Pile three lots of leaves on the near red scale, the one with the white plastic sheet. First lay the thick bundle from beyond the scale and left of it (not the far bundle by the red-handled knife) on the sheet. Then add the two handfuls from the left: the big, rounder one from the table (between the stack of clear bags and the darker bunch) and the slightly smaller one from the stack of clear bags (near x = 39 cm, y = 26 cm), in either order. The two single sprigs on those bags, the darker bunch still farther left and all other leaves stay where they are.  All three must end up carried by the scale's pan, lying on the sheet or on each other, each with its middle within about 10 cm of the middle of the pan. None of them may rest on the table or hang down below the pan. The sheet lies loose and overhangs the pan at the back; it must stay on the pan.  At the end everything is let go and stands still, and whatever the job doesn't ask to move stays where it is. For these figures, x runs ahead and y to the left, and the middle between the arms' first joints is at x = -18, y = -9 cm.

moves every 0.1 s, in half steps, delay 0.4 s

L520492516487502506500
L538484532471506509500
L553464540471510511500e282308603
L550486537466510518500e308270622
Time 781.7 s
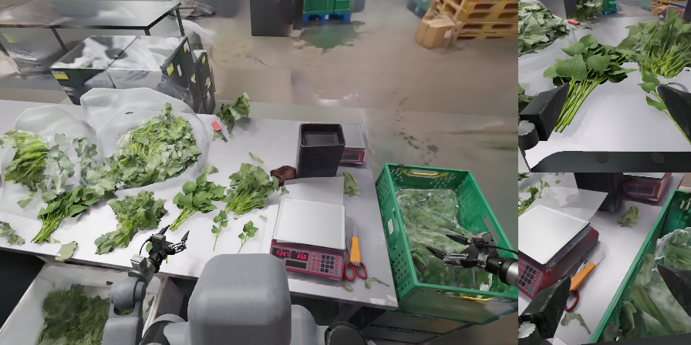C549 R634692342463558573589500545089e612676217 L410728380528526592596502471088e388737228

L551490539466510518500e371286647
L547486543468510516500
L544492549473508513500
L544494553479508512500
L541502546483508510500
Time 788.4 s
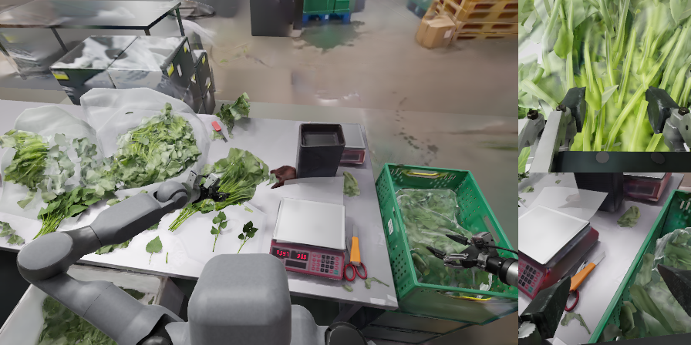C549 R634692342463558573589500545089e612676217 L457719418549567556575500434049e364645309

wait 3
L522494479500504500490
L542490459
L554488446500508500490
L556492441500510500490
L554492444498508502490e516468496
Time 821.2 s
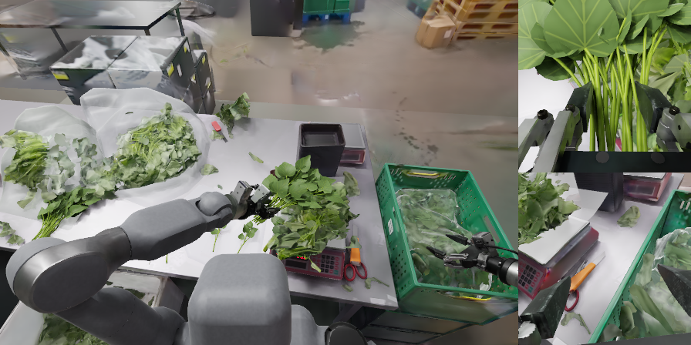C549 R634692342463558573589500545089e612676217 L510692379560565548562500422041e412596286

L543512491e487522560
L555520490500504498490
L561524483500506498490
L534528496e502522558
L514534500e483534564
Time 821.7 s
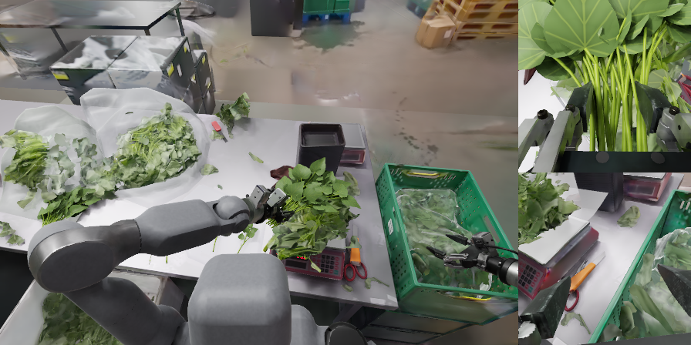C549 R634692342463558573589500545089e612676217 L522692376561563548562501421041e413598295

L510534499
L510526497
L506520499e486526540
L502516500e477532543
L506516497
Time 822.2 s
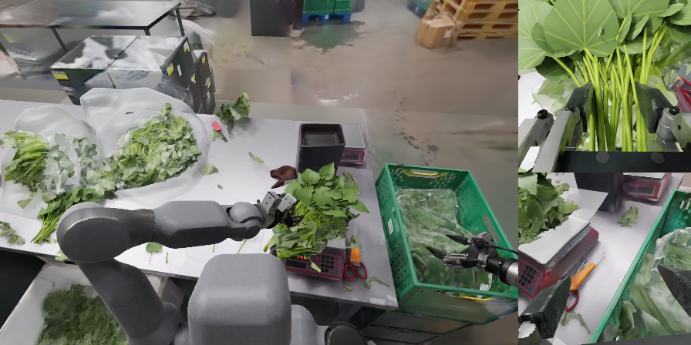C549 R634692342463558573589500545089e612676217 L531699375562563547560500420041e413603308

L506516497
L502516498
L500516500e487524530
L500510500500500502534e485522526
L504504496498500500534
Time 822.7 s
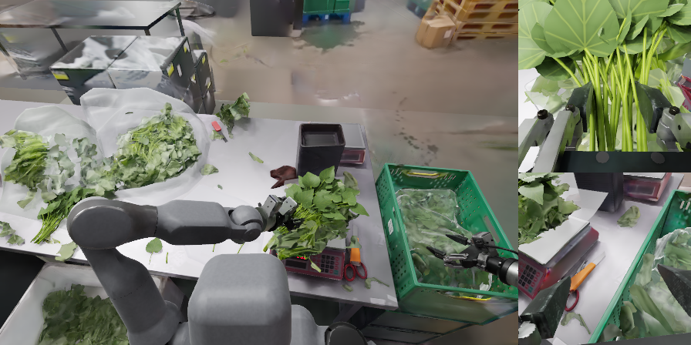C549 R634692342463558573589500545089e612676217 L532703375562563547560500420041e411608316

L504500498500500500531
L500502500500500500513
hold
hold
hold
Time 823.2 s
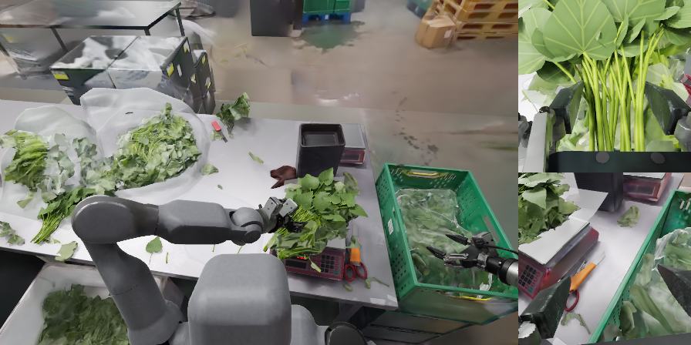C549 R634692342463558573589500545089e612676217 L532705375562563547560501420067e410610319

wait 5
L494460499500500500512
L487422495500500500512
L462400504504500498511
L435410509502500498505
L413420514
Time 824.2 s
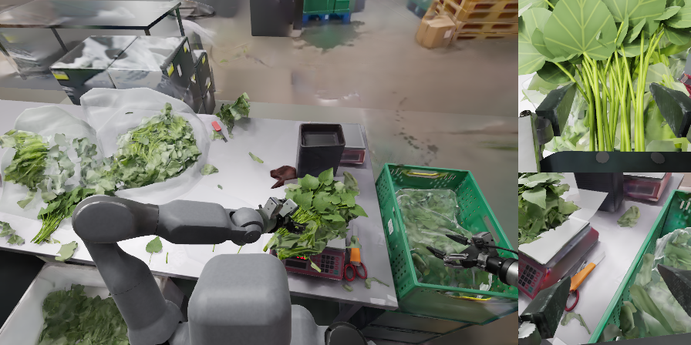C549 R634692342463558573589500545089e612676217 L531705374562564546560500420076e408610318

L407426514
L445454510
L483484506
hold
hold
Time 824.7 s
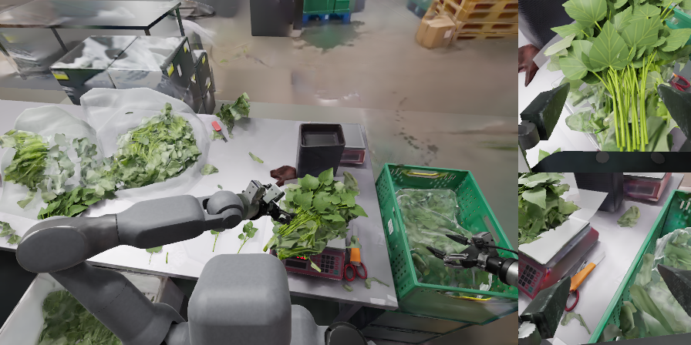C549 R634692342463558573589500545089e612676217 L517684375562563546559500420088e393610305

hold
hold
hold
hold
hold
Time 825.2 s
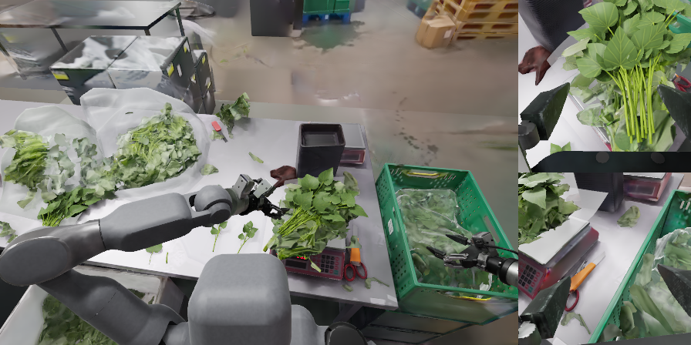C549 R634692342463558573589500545089e612676217 L512680376562563547560500420088e387612301

hold
hold
hold
hold
hold
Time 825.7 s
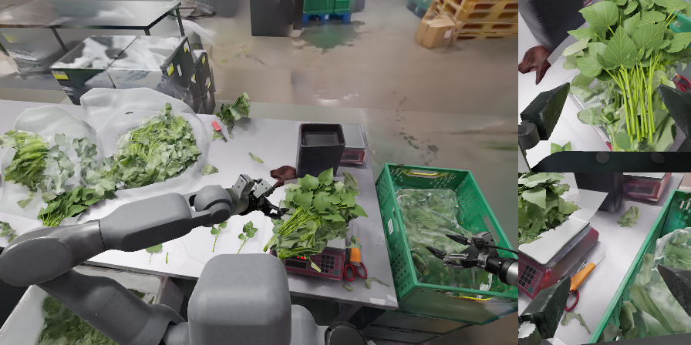C549 R634692342463558573589500545089e612676217 L512680376562563547560500420088e387612301

hold
hold
hold
hold
hold
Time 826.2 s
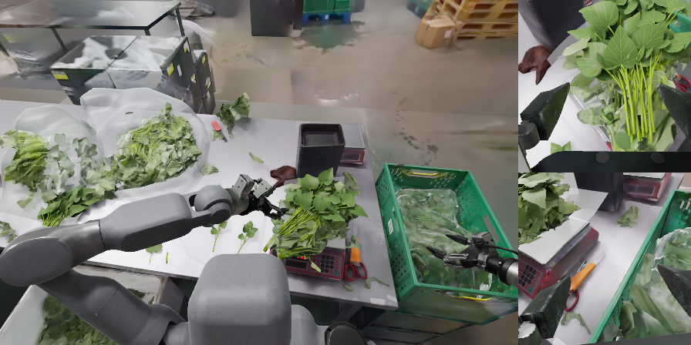C549 R634692342463558573589500545089e612676217 L512680376562563547560500420088e387612301

done
